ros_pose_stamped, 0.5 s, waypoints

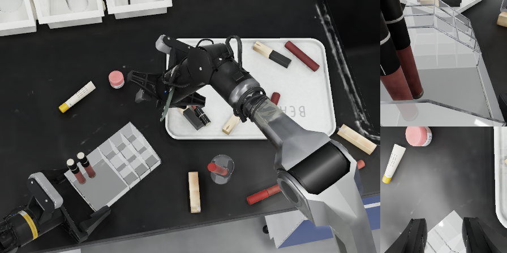R 455 8 107, 19 49 -85, -19 -83 -52, 29. L 312 167 27, 47 -78 -41, -85 -52 1, 93. Camera 0 8 968, 41 -7 -91, -17 -99 0
right_pose: {position: {x: 0.4553, y: 0.0079, z: 0.1070}, orientation: {x: -0.954, y: 0.120, z: -0.068, w: 0.266}}
right_gripper: {position: 0.0290}
left_pose: {position: {x: 0.3123, y: 0.1670, z: 0.0268}, orientation: {x: 0.735, y: -0.408, z: 0.471, w: 0.267}}
left_gripper: {position: 0.0931}

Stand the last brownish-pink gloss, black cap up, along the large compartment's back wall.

right_pose: {position: {x: 0.5172, y: -0.0562, z: 0.0732}, orientation: {x: -0.961, y: -0.147, z: -0.223, w: 0.075}}
right_gripper: {position: 0.0293}
left_pose: {position: {x: 0.3123, y: 0.1669, z: 0.0269}, orientation: {x: 0.735, y: -0.407, z: 0.471, w: 0.267}}
left_gripper: {position: 0.0829}
